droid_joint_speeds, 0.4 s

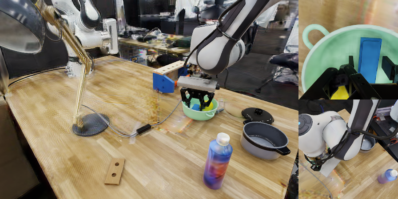R joints 6 39 0 -115 0 154 69, 590 57 20, 0 -1 -100, 91 42 -1, 50. Camera 217 588 428, 70 -52 -49, -61 -79 -2

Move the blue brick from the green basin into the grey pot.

[0.01, 0.01, -0.01, 0.01, 0.00, 0.01, 0.00, 0.46]
